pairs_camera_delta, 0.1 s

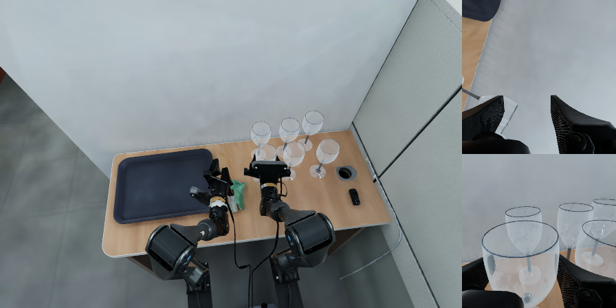R 129 15 1033, 1 -70 71, 100 3 1, 75. L -40 45 984, 1 -81 58, -52 -50 -69, 57. Camera 1047, -3 -54 -84

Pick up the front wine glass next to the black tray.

R: position x=-33 y=-22 z=-15 rotation rx=+2.7 ry=-17.0 rz=+4.9 grip=-11 | L: rotation rx=+0.0 ry=+0.1 rz=+0.1 grip=-1
